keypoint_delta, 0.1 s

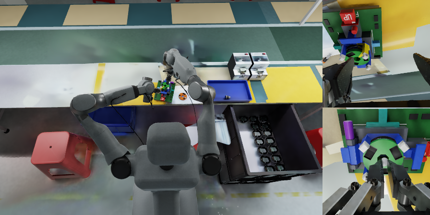R 46 1129 828, -13 99 3, -21 0 -98, 11. L -60 1086 732, 11 84 54, -98 0 20, 78. Camera 1257, 0 88 47, 100 0 0

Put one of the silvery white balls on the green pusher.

R479508502491499489496499510 L500500500504499500495500502
